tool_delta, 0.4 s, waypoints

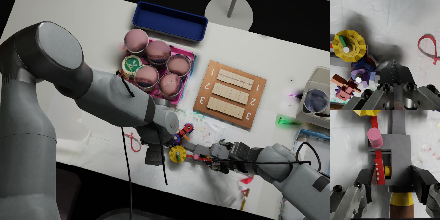R 138 1298 149, -46 87 18, 36 -1 93, 44. L -23 1244 177, 0 100 1, -99 0 11, 0. Camera 1317, 0 97 22, 100 0 0

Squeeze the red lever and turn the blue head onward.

R500499500500501501456 L498498535501500500500
